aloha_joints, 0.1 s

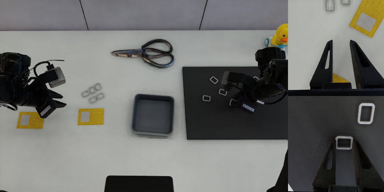R joints -1 121 -83 47 20 -72, 363 -283 23, 11 33 -94, 94 -33 0, 24. L joints -1 105 -68 34 -28 53, 335 247 67, 27 -46 -85, -86 -51 0, 26. Camera -14 -11 855, 42 1 -91, 2 -100 0
[-0.022, 1.840, -1.188, 0.602, -0.488, 0.932, 0.28, -0.022, 2.108, -1.447, 0.814, 0.353, -1.253, 0.24]

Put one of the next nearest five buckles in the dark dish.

[-0.022, 1.840, -1.188, 0.602, -0.488, 0.932, 0.27, -0.025, 2.105, -1.454, 0.826, 0.353, -1.255, 0.00]
